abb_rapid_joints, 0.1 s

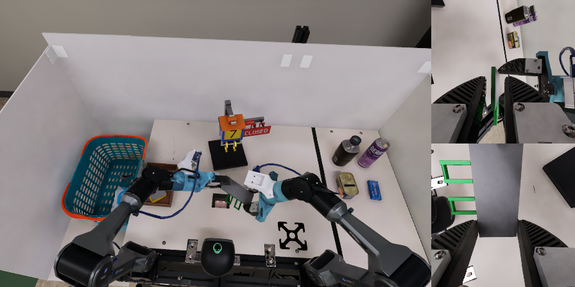R joints 36 68 -52 21 55 -42, 189 -61 165, 16 48 -86, 95 -32 0, 49. L joints -19 67 -41 -72 52 25, 219 27 211, 24 -86 -44, -17 -49 86, 22. Camera -142 44 952, 57 2 -82, 6 -100 1
T_ROB_R: MoveAbsJ [35.6,67.8,-52.2,20.8,54.7,-42.4], vmax, fine, tool0;
T_ROB_R: g_MoveTo 49.4;
T_ROB_L: MoveAbsJ [-18.9,67.2,-40.9,-72.4,52.0,24.9], vmax, fine, tool0;
T_ROB_L: g_MoveTo 22.2;

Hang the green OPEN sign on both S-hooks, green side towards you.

T_ROB_R: MoveAbsJ [35.7,67.7,-52.2,20.6,54.7,-42.1], vmax, fine, tool0;
T_ROB_R: g_MoveTo 7.9;
T_ROB_L: MoveAbsJ [-19.4,67.7,-41.0,-72.1,51.5,24.6], vmax, fine, tool0;
T_ROB_L: g_MoveTo 0.0;
